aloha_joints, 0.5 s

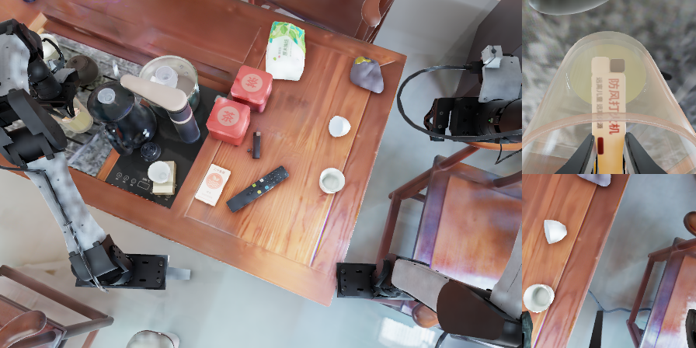R joints -12 77 99 -85 -5 -12, 273 -353 316, 47 -1 -88, 2 -100 2, 98. L joints 26 151 139 -90 -5 24, 400 524 27, -22 -1 -97, 3 -100 0, 19. Camera -6 -11 819, 31 0 -95, 4 -100 1
[0.453, 2.635, 2.432, -1.573, -0.092, 0.414, 0.19, -0.216, 1.341, 1.723, -1.475, -0.093, -0.217, 1.00]

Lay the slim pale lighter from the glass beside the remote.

[0.453, 2.589, 2.435, -1.618, -0.088, 0.416, 0.14, -0.216, 1.341, 1.723, -1.475, -0.093, -0.217, 1.00]
